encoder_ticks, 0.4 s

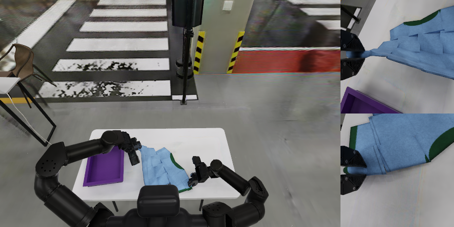R joints -42 -61 61 -104 -133 54 -53, 325 -210 30, -1 22 -98, 10 -97 -22, 12. L joints 40 134 42 -118 2 -4 -48, 482 144 296, 37 -15 -92, -32 91 -27, 12. Camera -105 -48 1313, 65 -2 -76, -2 -100 0
1573,1354,2745,870,538,2660,1447,12,2502,3568,2523,710,2072,1999,1497,12

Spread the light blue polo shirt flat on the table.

1587,1243,2713,923,649,2755,1647,0,2621,3644,2513,728,2048,2073,1567,0
